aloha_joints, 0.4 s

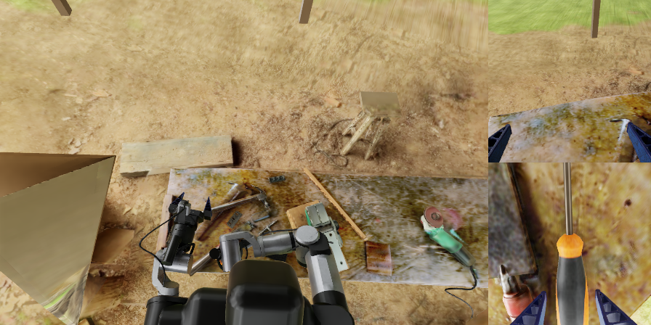R joints -72 -13 81 -97 -53 84 69, 239 77 31, 14 -1 -99, -84 -54 -11, 44. L joints 12 11 1 -134 16 39 94, 439 225 205, 95 -13 -27, -14 -99 -1, 103. Camera 73 20 1327, 43 1 -91, 4 -100 1
[0.209, 0.196, 0.009, -2.333, 0.280, 0.684, 1.647, 1.00, -1.255, -0.219, 1.410, -1.690, -0.920, 1.473, 1.206, 0.43]

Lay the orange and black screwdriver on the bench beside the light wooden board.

[0.209, 0.196, 0.009, -2.333, 0.280, 0.684, 1.647, 1.00, -1.238, -0.210, 1.430, -1.657, -0.902, 1.445, 1.194, 0.43]
